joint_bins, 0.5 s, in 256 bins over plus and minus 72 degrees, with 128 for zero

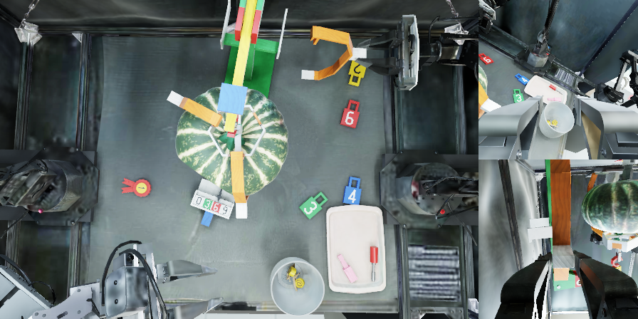R joints -92 3 43 83 83 45, 288 -262 199, 3 98 -19, -100 3 3, 22. L joints -37 -13 16 -116 -47 80, -149 37 364, 10 -93 -35, -87 -25 43, 34. Camera 0 -2 853, 9 0 -100, 1 -100 0

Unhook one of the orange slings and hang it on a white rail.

141 129 127 141 111 126 42 128 128 128 128 128 128 139
